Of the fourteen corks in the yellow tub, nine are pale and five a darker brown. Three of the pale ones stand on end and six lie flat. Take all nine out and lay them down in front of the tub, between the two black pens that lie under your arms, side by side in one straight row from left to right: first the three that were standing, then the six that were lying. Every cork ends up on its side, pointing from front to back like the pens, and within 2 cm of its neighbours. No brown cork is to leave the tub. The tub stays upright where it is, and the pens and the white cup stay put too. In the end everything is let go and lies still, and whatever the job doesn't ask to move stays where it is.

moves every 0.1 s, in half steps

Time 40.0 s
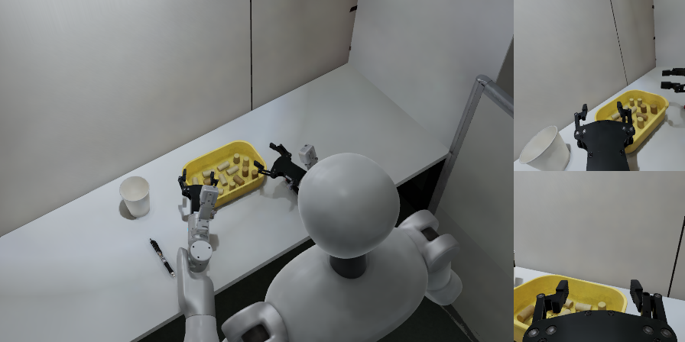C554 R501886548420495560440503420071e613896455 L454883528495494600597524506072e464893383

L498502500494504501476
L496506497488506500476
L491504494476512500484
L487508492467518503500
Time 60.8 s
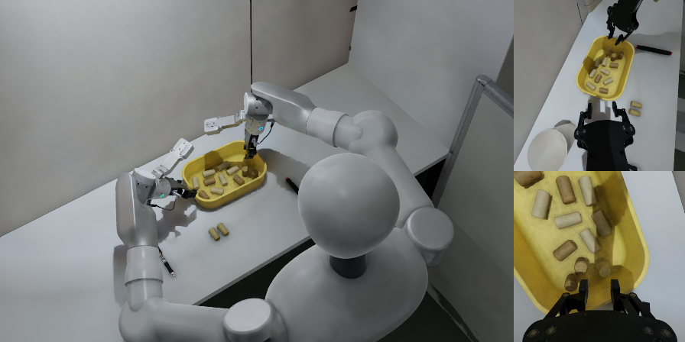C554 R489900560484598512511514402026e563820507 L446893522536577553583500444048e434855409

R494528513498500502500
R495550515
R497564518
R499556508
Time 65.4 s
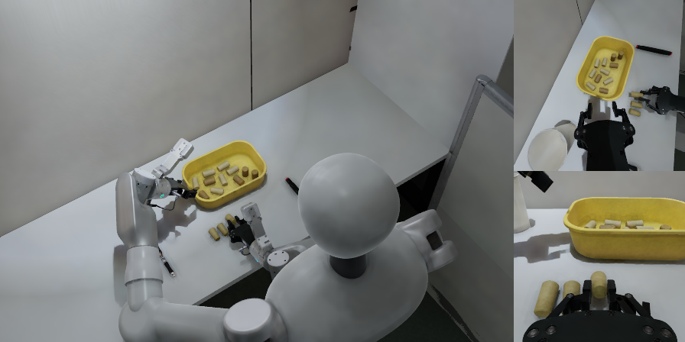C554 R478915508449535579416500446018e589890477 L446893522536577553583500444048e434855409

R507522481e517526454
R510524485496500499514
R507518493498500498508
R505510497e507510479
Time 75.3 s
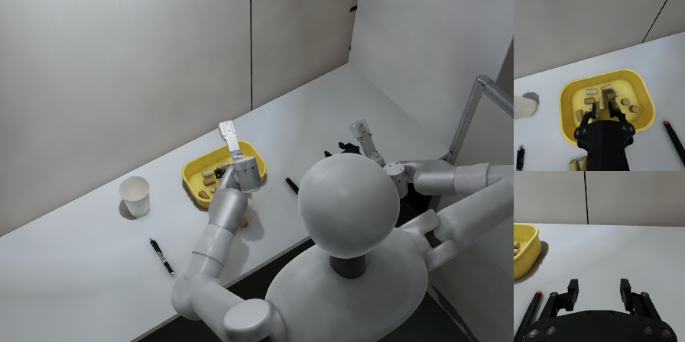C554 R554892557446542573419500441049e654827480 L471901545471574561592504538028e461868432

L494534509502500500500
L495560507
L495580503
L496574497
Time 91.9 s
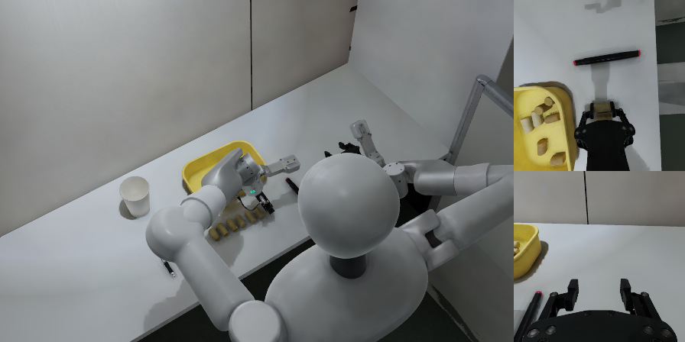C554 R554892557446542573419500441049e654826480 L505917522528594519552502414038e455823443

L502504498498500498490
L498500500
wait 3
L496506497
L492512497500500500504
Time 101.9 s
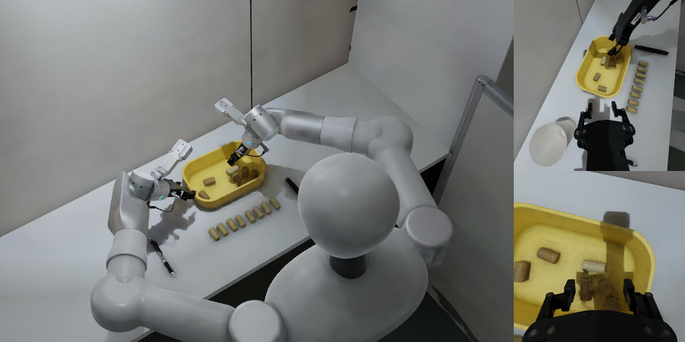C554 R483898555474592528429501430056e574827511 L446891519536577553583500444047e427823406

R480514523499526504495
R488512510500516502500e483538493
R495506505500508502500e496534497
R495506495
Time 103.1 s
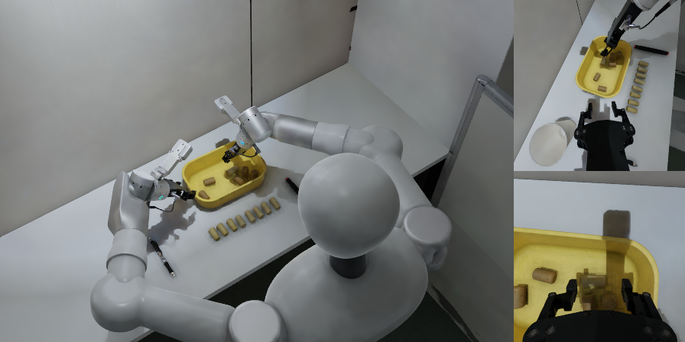C554 R479902559476592531420499440052e568834509 L446891519536577553583500444047e427823406

R480560499
R484580501e467548478
R494574499e477546482
R497558491
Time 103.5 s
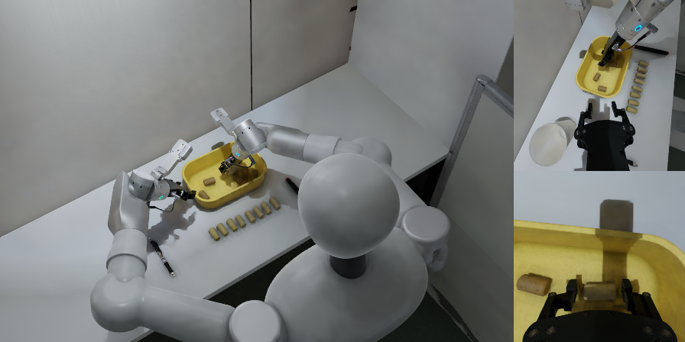C554 R476915559476592531420499440052e563841506 L446891519536577553583500444047e427823406

R500530498
R500516498
R500508498502500498480
R500506498502500498480
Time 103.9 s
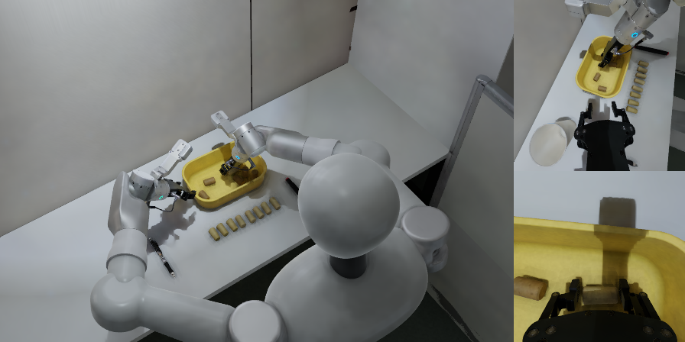C554 R476918559476592532420499440045e562842505 L446891519536577553583500444047e427823406

R500504498500500500486
R500504498500500500493
R500492498500500500493
R500482498500500500493
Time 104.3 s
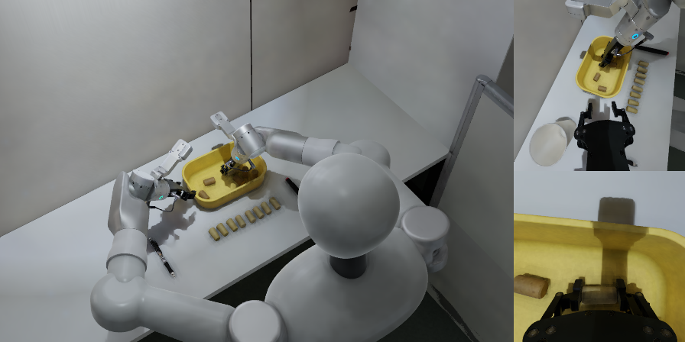C554 R476918558476592532420500440038e563841506 L446891519536577553583500444047e427823406

R507452497499488496490
R511426496499476494490
R520420489499464494490
R531430481499454492504
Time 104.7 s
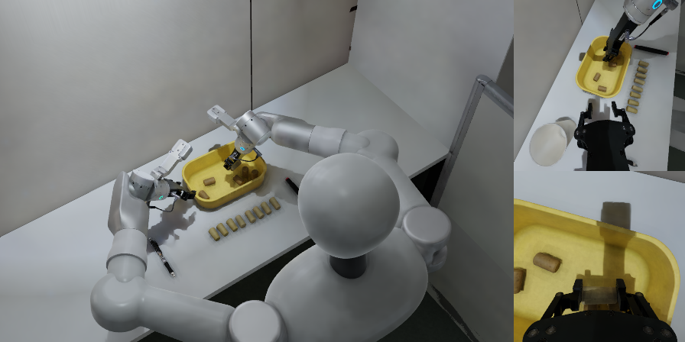C554 R479905555475594525434502425038e568835509 L446891519536577553583500444047e427823406

R547448473500452490500
R554462466500452490490
R559478461500454488490e558444515
R559484461498456489490e551436508
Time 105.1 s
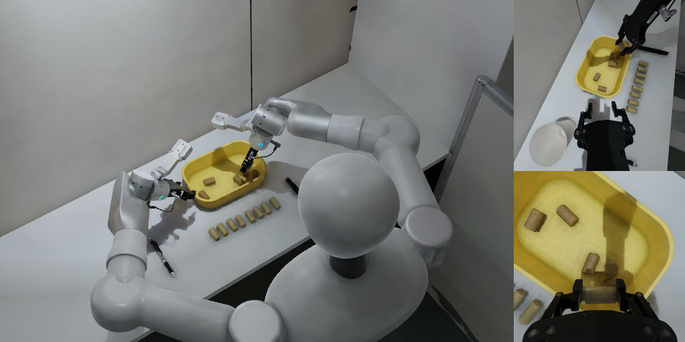C554 R489899547475596514465504406038e580826512 L446891519536577553583500444047e427823406

R562490465500454488490
R567496464500454488504
R564506458500452488500
R565510460500452488490e528432490
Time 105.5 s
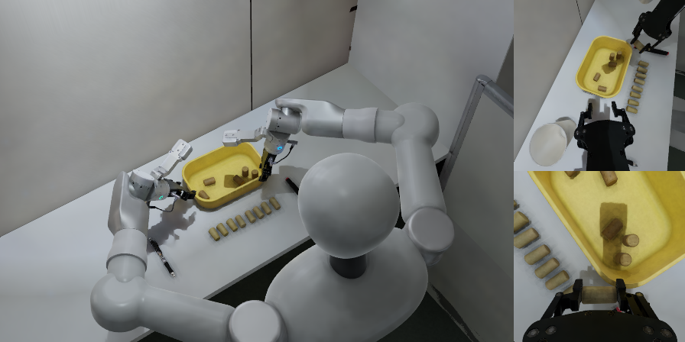C554 R502899538479598505500505400038e588815512 L446891519536577553583500444047e427823406

R563522460498452488490e520442489
R564528468500452486504
R553546470498454486500
R542556476498452488490
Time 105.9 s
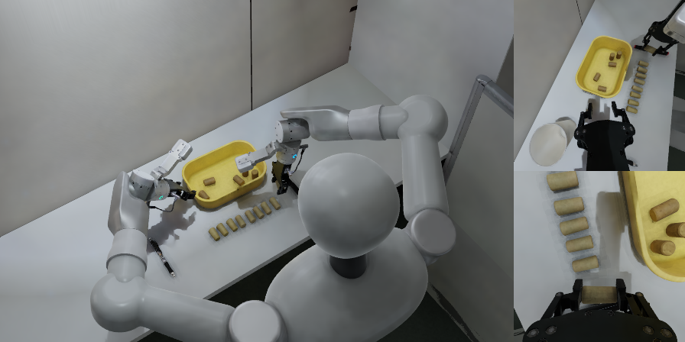C554 R513906532487599498535503406038e590808511 L446891519536577553583500444047e427823406

R527562484498460489490
R518562489497468491504
R509546495499484494500e491534507
R504526499500496498490e503532507
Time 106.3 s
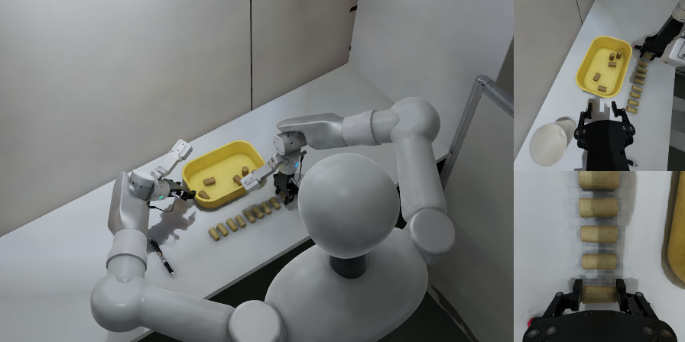C554 R516917530493600496552500415038e587812512 L446891519536577553583500444047e427823406

R496510497
hold
R500500500500500500504
hold
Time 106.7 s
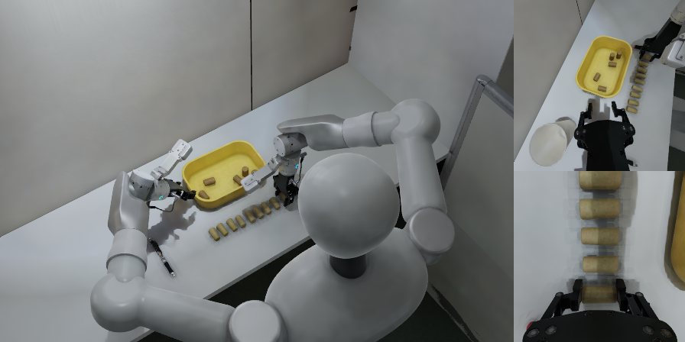C554 R516918529493600495552500415038e587813512 L446891519536577553583500444047e427823406

R498498502500500500490
R496504499
R496510499
R496512497500500500514
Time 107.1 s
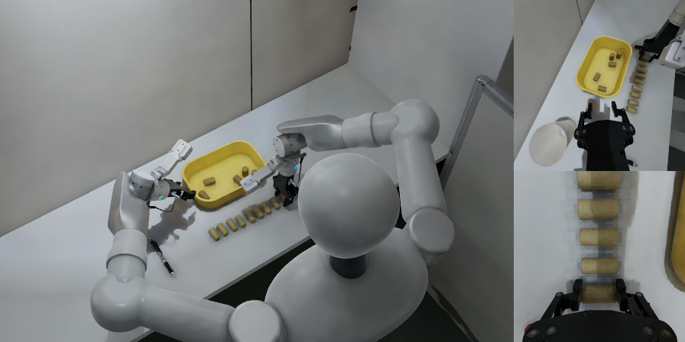C554 R515919530493600495552500414039e587814512 L446891519536577553583500444047e427823406

R498508498500500500510
R498502498500500500507
hold
R498494500
R498486500
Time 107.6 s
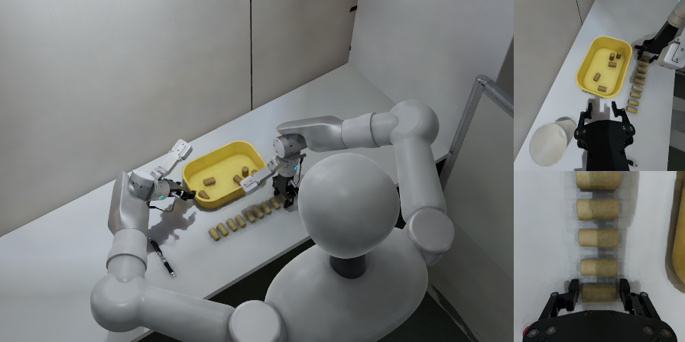C554 R515919530493600496552500414047e587814512 L446891519536577553583500444047e427823406

R512458504500504502500
R523436508501508506500e559478497
R544420519504516515513e598478494
R556416519503520519513
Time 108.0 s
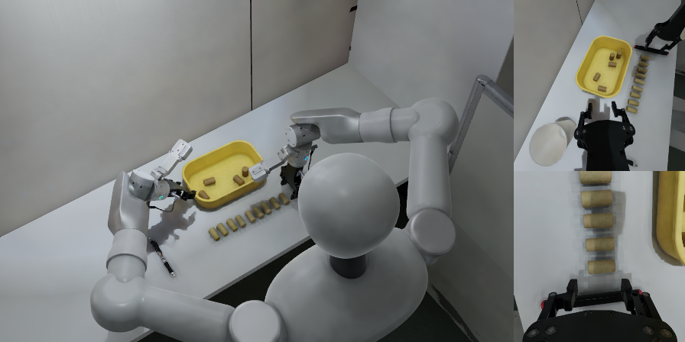C554 R522906532486599498545504411054e600810511 L446891519536577553583500444047e427823406

R557424521503520519509
R548436518503518517500
R535458512502512511500
R521472507501508506500
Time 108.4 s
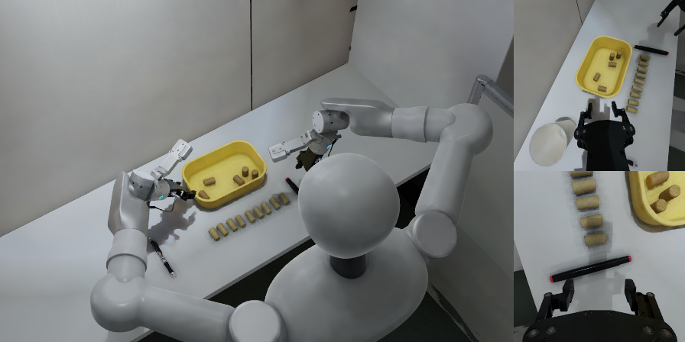C554 R530896535477597501534509407059e616808507 L446891519536577553583500444047e427823406

R510486502
R504494501
hold
hold
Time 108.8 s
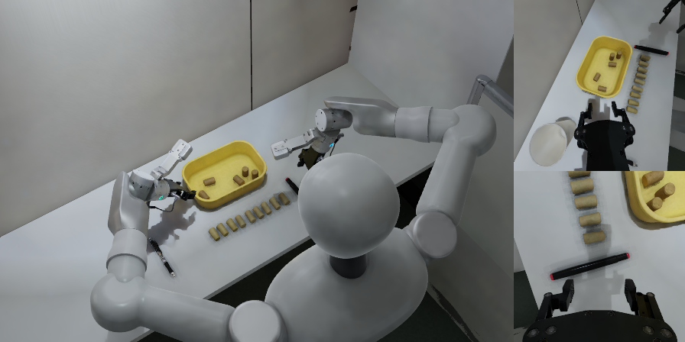C554 R532894536476597502533510406059e618808506 L446891519536577553583500444047e427823406

hold
hold
hold
hold
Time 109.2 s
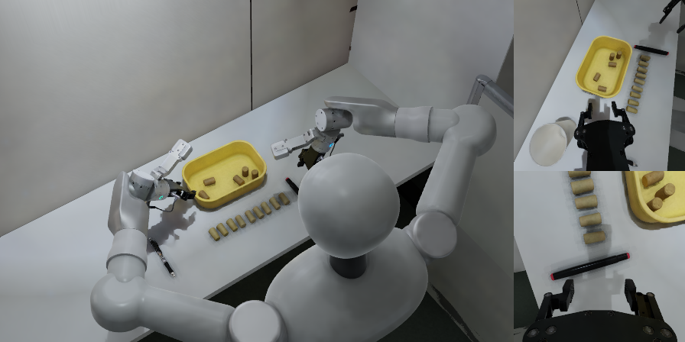C554 R532894536476597502533510406059e618808506 L446891519536577553583500444047e427823406

hold
hold
hold
hold
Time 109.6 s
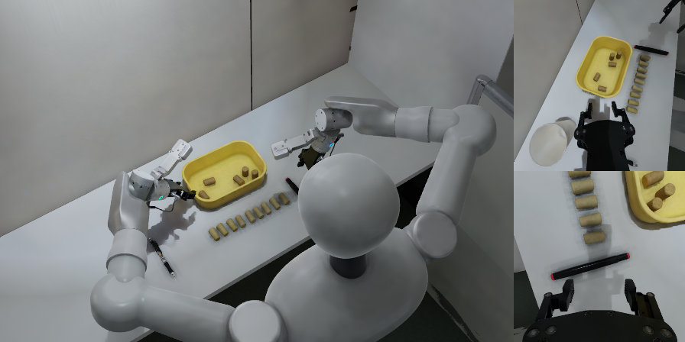C554 R532894536476597502533510406059e618808506 L446891519536577553583500444047e427823406

hold
hold
hold
hold
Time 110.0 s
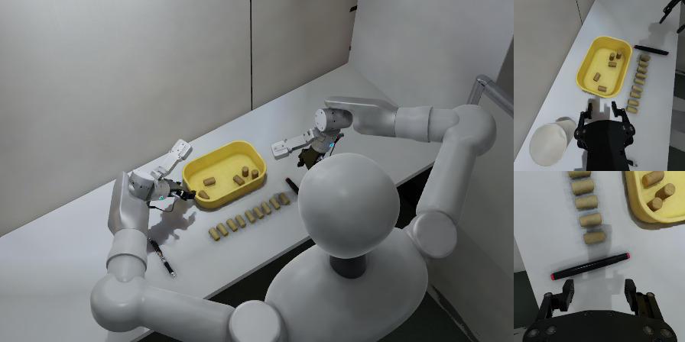C554 R532894536476597502533510406059e618808506 L446891519536577553583500444047e427823406

done
